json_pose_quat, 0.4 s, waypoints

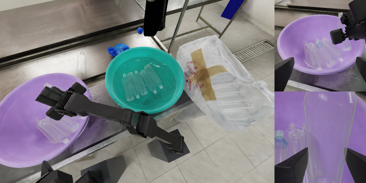R 405 236 203, 68 38 -63, 56 -82 11, 47. L 90 260 374, 85 28 -44, 31 -95 -1, 86. Camera 49 -19 716, 44 -17 -88, -36 -93 0
{"right": {"position": [0.405, 0.236, 0.203], "rotation": [0.081, -0.854, -0.289, -0.424], "gripper": 0.047}, "left": {"position": [0.090, 0.260, 0.374], "rotation": [0.087, -0.837, -0.131, -0.524], "gripper": 0.086}}

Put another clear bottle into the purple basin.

{"right": {"position": [0.389, 0.214, 0.261], "rotation": [0.178, -0.792, -0.320, -0.488], "gripper": 0.070}, "left": {"rotation": [0.087, -0.837, -0.130, -0.524]}}
